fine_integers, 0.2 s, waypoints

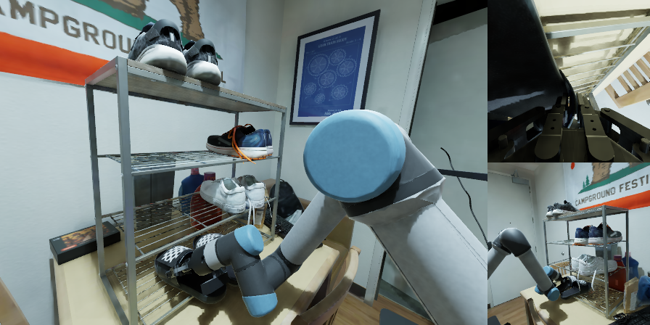R 717 151 78, 74 33 -58, -15 93 35, 11. Camera 260 416 515, 62 -77 -16, -77 -63 6
71692,15136,7799,168,22306,4802,1091

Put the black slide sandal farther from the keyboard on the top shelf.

69170,15180,9394,157,22301,4787,0
